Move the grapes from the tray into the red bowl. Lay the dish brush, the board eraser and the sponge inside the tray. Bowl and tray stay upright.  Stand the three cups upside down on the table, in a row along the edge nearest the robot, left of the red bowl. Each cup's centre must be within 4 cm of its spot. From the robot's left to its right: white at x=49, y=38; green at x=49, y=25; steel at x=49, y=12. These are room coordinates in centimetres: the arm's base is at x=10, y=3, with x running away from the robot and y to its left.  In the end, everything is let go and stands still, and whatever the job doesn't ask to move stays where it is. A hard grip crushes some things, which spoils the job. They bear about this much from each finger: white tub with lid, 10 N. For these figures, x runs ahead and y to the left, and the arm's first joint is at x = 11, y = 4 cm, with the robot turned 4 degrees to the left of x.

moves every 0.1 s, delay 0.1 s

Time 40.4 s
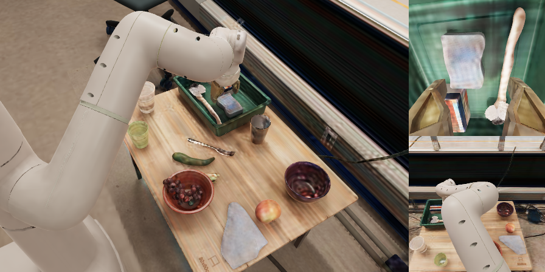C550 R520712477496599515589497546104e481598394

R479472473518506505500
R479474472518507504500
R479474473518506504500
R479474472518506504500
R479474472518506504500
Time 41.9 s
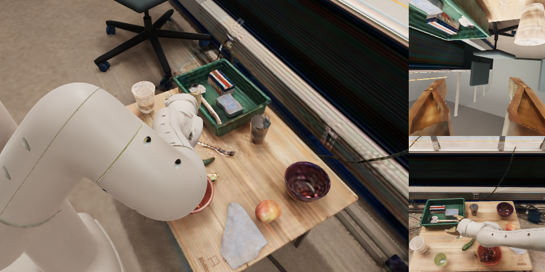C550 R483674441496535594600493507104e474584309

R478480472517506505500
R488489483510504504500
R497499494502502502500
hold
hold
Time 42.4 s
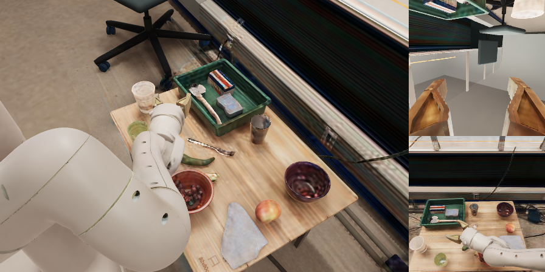C550 R477668433502517599600498498104e471590296

hold
hold
R495506500501499499500e506507501
R484523499503498500500e519524504
R469544497505498502500e535546509
R455560493505498503500e545565515
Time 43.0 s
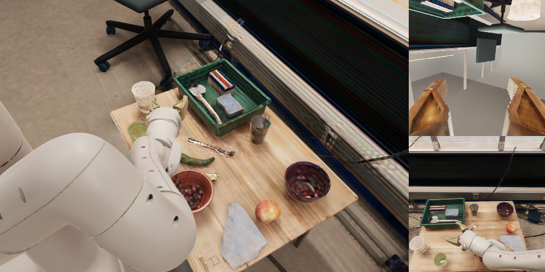C550 R473673433501513599600496499104e476597298

R444566489504499505500e545578519
R440564485503500505500e540584521
R442556482501501504500e531580521
R451544483499501504500e520566518
R467528488498500504500e511542512
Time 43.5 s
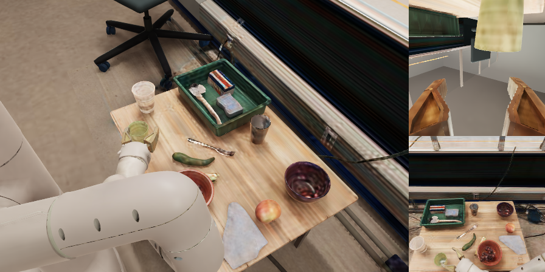C550 R447701426502507600600498498104e494631306

R486513495e504518505
R497504499
hold
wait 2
R503514516e507520515
R504542543e516556543
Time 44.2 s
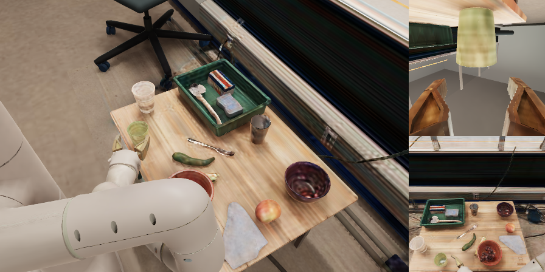C550 R442707425502508600600501498104e497642310

R499552548e515565551
R493533525e507539531
R495511506
hold
hold
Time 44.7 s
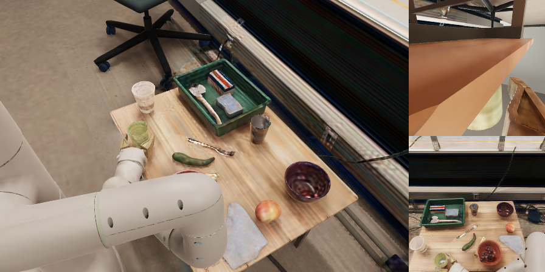C550 R442721438502508600600502498104e501659323

hold
R500500500500500499460
R500500500500500499460
R500500500500500500460
R500500500500500500460
R500500500500500500460
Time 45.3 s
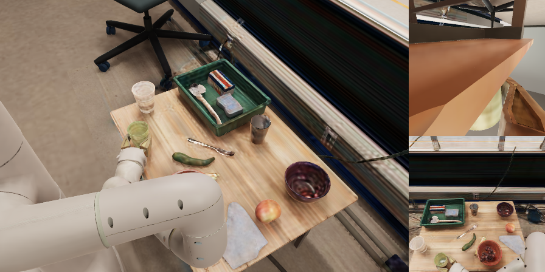C550 R442721438502508600600501498080e501658323

R500500500500500500460
R500476500
R500453500
R502461501503502521490e498465495
R502484500503505544490e495495483
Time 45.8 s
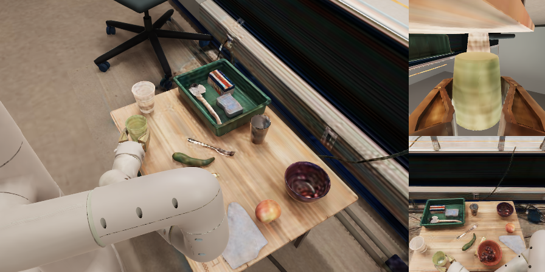C550 R442711439502509600600509497080e500651321

R500497499502505550490
R502498499502506551490
R504499500502507551490
R503497500502507551490
R503497499502507551490
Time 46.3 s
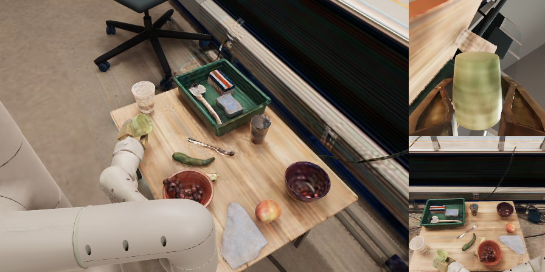C550 R441709439503508600550586491080e494658306

R504497499503507551490
R504497500503507552490
R504498500503507552490
R504497500503506551490
R504497499502506552490
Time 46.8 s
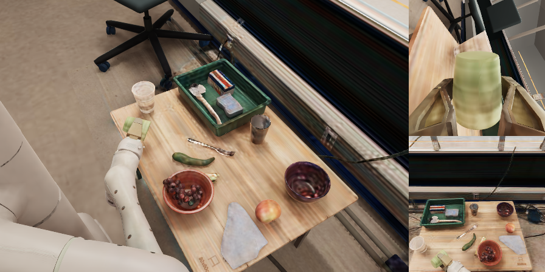C550 R441708439505510599455589493080e482675289

R504497500502504529490
R503497500501502506490
R501498500
R501497500
R500497500
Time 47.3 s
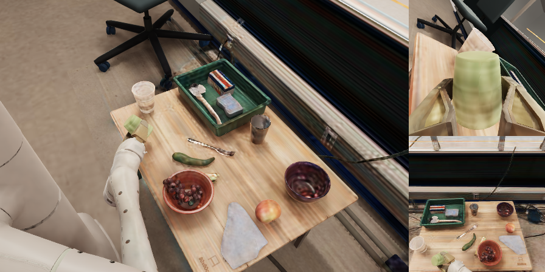C550 R442708438506511599426567497080e476682283

R500497500
hold
hold
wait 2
R505508502501502513490e489518495
R515524506504507542490e463554487
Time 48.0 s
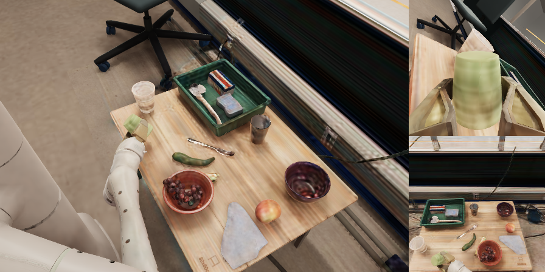C550 R442708439506510599424565498080e474685283

R524534508509512564490e440580484
R522527505511512553490e444568490
R511513502506506523490e471533496
R502504501501501504490
hold
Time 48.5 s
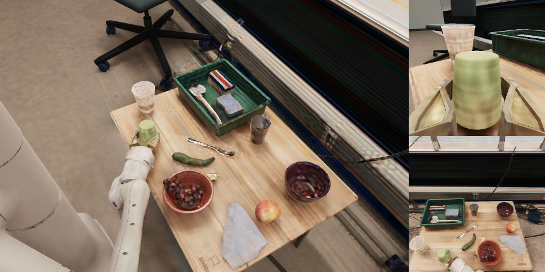C550 R450718441513506599401500513080e456708278

hold
hold
hold
R500501500500500501535
R500500500500500501535
R500500500500500500528
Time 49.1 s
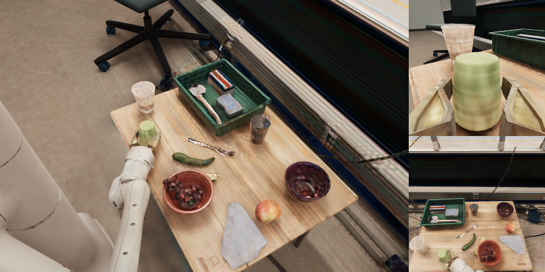C550 R450718441513506599401499513096e456707278

R500500500500500500508
R501481503
R502462506
R502451507
R502452507
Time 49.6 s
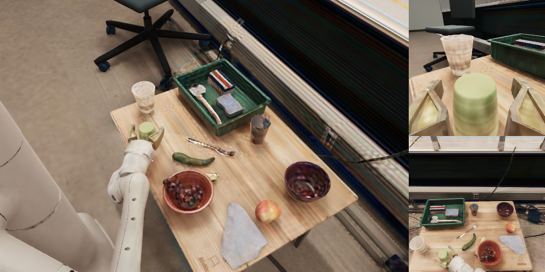C550 R451709443513506599401499513113e460704280

R502452507
R502453507
R501470507500491499500
R499487506499483499500
R504498504497482497500
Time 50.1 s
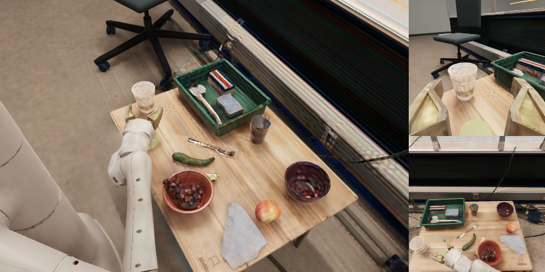C550 R452689446504505600400497504113e472687286

R503499504497481497500
R503499505497481497500
R504499505496481497500
R503499505496480497500
R503499506497480497500
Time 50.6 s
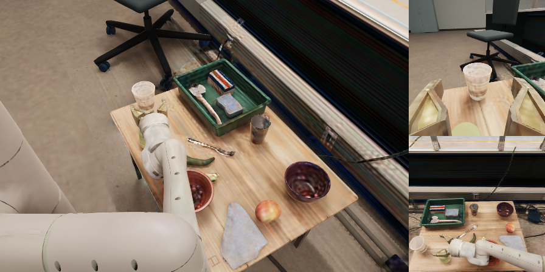C550 R453687448469508595405498470113e490644298

R501501505498489497500
R500502503499497497500
R500502499
R500501499
hold
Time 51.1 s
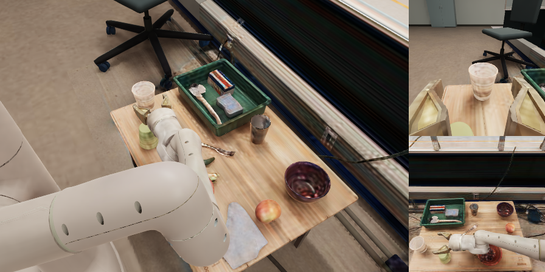C550 R453687450457511590410500457113e495628312

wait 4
R501501506500498501500e503501508
R504503521501494501500e511502530
R506507538501489501500e517504555
R501513546499485500500e517505570
R497516543498485498500e513505568
R496512530498489498500e507504548
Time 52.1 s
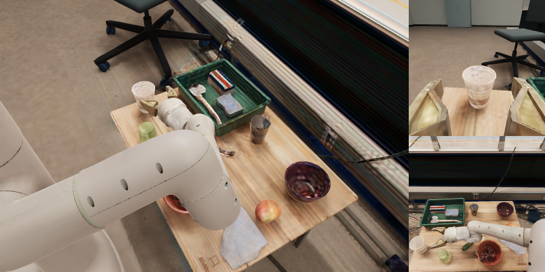C550 R455689462444510583417499444113e500628329

R498506514498495500500e503502522
R500502504
hold
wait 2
R494514511501499500500e503514513
R477546533501496500500e506542545
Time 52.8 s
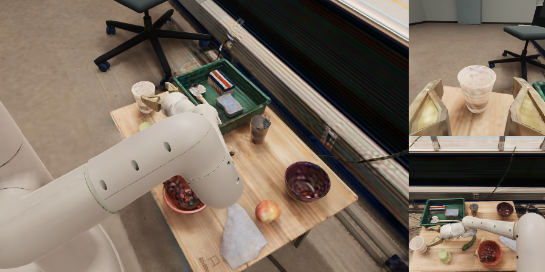C550 R454693470437512576423500436113e501631343

R457574547500494501500e503563570
R455567538499494501500e498556561
R474534517498497501500e497528530
R495509505
R502500501
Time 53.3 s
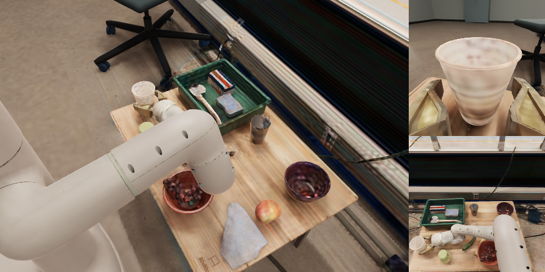C550 R440716484431512572428500431113e502650363

hold
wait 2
R500500500500500500495
R500500500500500500495
R500500500500500500495
R500500500500500500495
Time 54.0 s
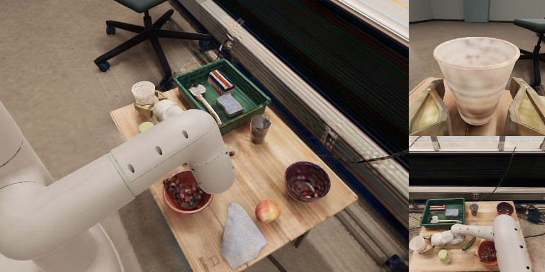C550 R440716485432512572427499431109e502650363

R500500500500500500495
R500500500500500500495
R500500500500500500495
R500500500500500500495
R500500500500500500495
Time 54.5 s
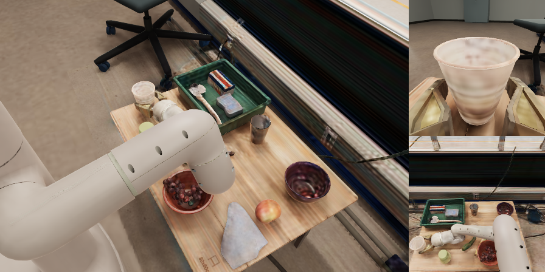C550 R440716485432512572427499431100e502650363

R500500500500500500495
R500500500500500500495
R500500500500500500495
R500500500500500500495
R500500500500500500495
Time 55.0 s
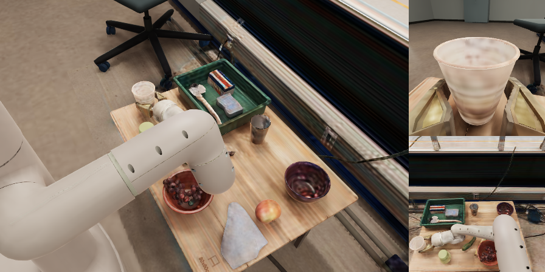C550 R440716485432512572427499431091e502650363

R500500500500500500495
hold
hold
R500500500500500500508
hold
hold
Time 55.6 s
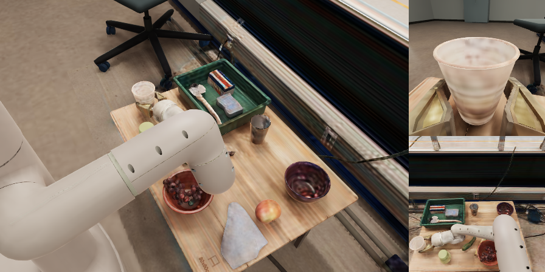C550 R440716485432512572427499431090e502650363

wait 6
R500478500
R500455500
R492455500506504494500
R483470499510508487500
R477476495510509487500
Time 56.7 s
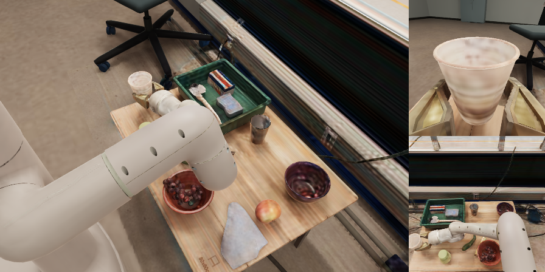C550 R438704485436514576425507435090e502642358

R478474496510509487500
R477475496510509487500
R477476496510509487500
R477476496510509488500
R476476496510509488500
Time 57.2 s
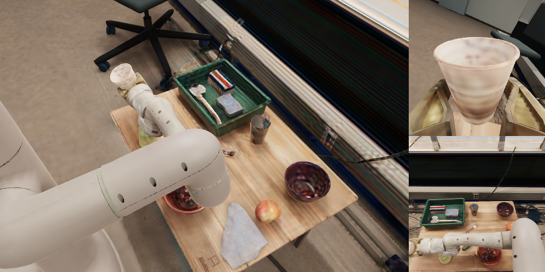C550 R427693484454514588421539453090e501647347

R475476496510509488500
R475476497510509487500
R475476497510509487500
R473476497510508487500
R482485497512503472500
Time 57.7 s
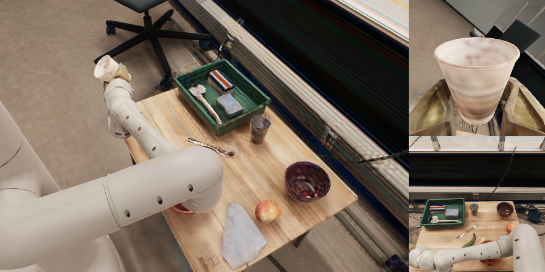C550 R417682482475507597428565477090e500656348

R490494499513497456500
R497499500513497450500
R497499500513497449500
R496500500513497449500
R496498500513496449500
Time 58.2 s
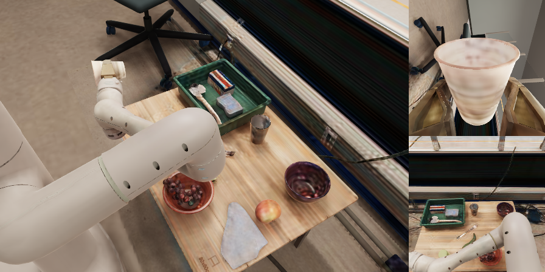C550 R413680481477503597491599495090e500641360

R495499500512496450500
R496498500513497450500
R495498500507497471500
R495499500501498493500
hold
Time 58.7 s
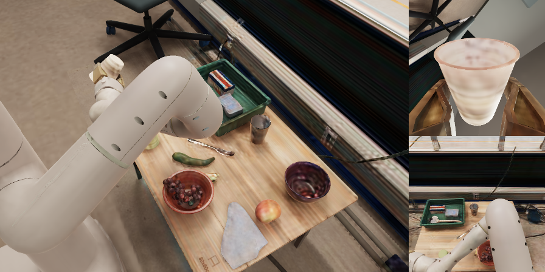C550 R413680482475502597566574515090e493618375

hold
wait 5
R501502500501501499500e501503502
R506509501502503495500e501510507
R512519502504506490500e502519514
R517527501505509485500e502527521
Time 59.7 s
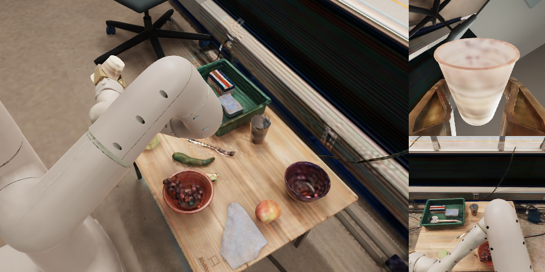C550 R414681482477502597569571515090e493618376

R519535499504511482500e501533525
R520540495503512480500e499538527
R519543490502513478500e497541529
R518543486501513477500e495542528
R515542483499512477500e494540526
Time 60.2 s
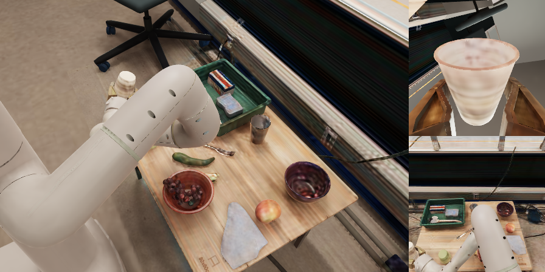C550 R426700479500498600594535500090e493637389

R513538481498511479500e493537523
R510531482498509482500e493531519
R507524485498506486500e494524513
R504514491499503492500e496514508
R502506496500502497500e498506503
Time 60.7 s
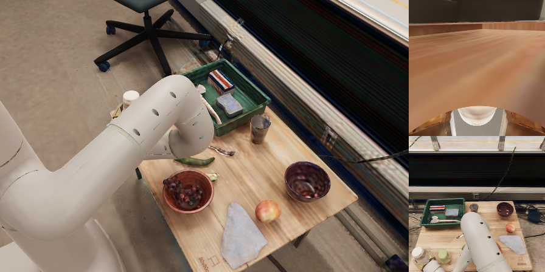C550 R432715470516497599599502484090e490652399

hold
hold
R501499501
R501499501
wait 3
R500499500500500501526
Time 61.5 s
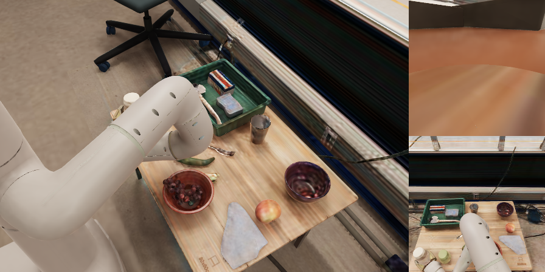C550 R433716470517497599599500483090e490654399

R500499500500500501526
R500500500500500500515e510511479
Re511514474
R505478497
R499451498
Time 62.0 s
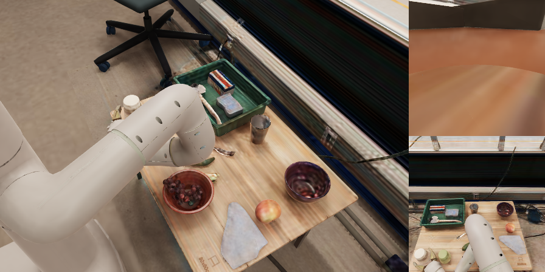C550 R433716470517497598599501483116e492657395

R500436498
R500436498
R500436498
R499436498
R500459499
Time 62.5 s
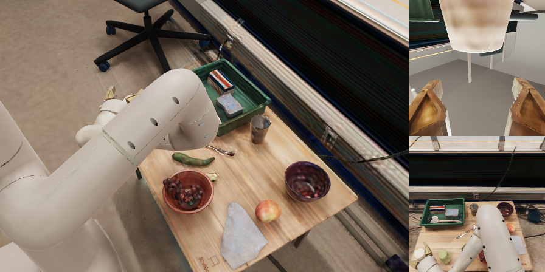C550 R433687468518499598598501482116e494634385

R499483500e500487491
R498497500e500497497
R498498501
R498498500
R498499500
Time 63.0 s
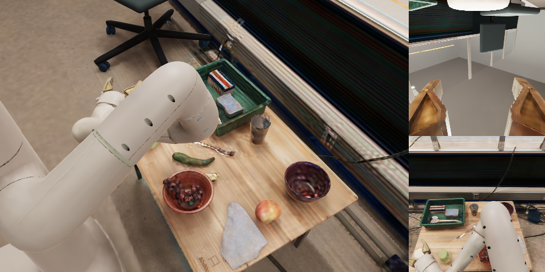C550 R433680468518497598598501482116e493626381

hold
hold
hold
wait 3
R506502501e501495495
R525508502498501500500e503487484
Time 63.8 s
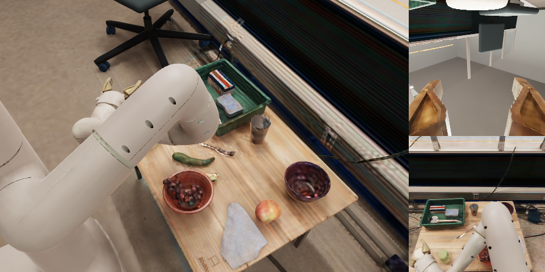C550 R432680468517497599599501483116e493626380

R553516500496504500500e505476469
R583520494495507499500e506467456
R607522484493510499500e503460446
R628519469492513500500e498454438
R639512452492516501500e492452435
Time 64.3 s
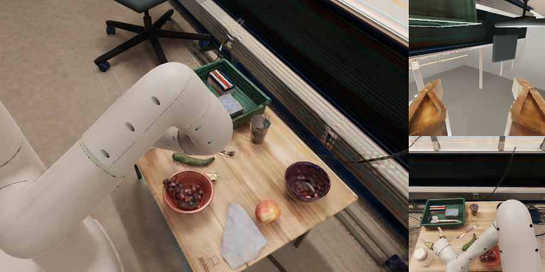C550 R468690465525507597597502475116e495612360

R642503435491518501500e485453436
R633494423492518502500e480456440
R615487419494517502500e478462449
R586486429495514501500e481471462
R552488453497509500500e487482477
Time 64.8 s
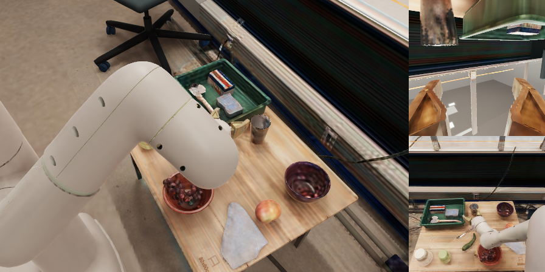C550 R531691432549522584586502449116e488592333

R521493481499504500500e494493490
R504498496
hold
hold
hold
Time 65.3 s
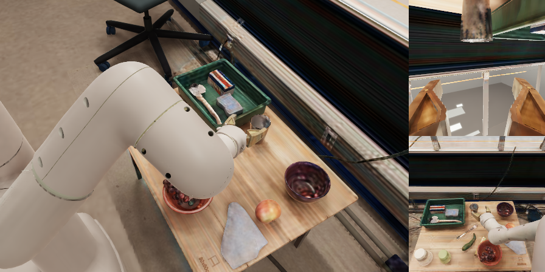C550 R540689424554523581583502444116e486590329

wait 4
R505508506e506508507
R517528522e521529522
R528554538501500501500e535553540
R528574544e539569550
R522577538499500500500e531568548
R511557524e519548533
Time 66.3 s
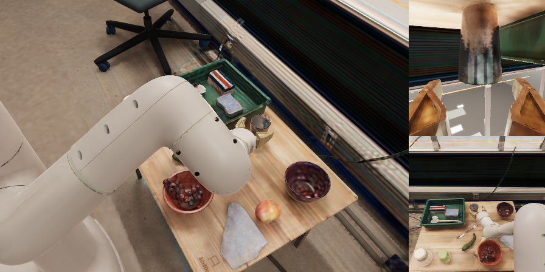C550 R551709438555522581583502444116e497606341

R503528510e507522515
R501507502
hold
hold
hold
R501501500499500500460
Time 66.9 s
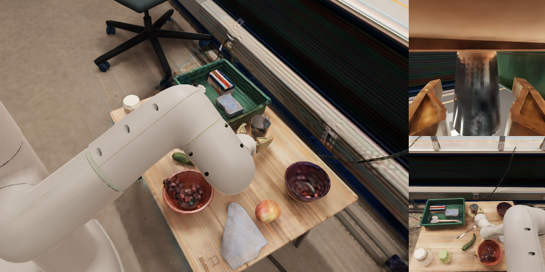C550 R552720442554523581583502444116e501617348

R501501500499500500460
R500500500500500500460
R500500500500500500460
R500500500500500500460
R500500500500500500460
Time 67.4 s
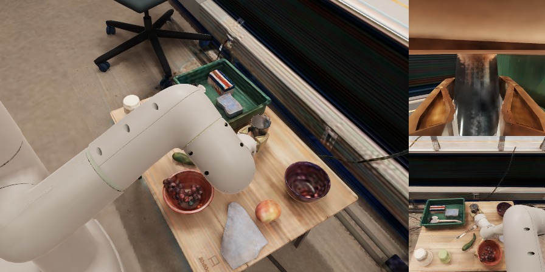C550 R553720442554523581583501444075e501617349

R500500500500500500460
R500480500
R500460500
R486453490507500503490
R469460480513499508490
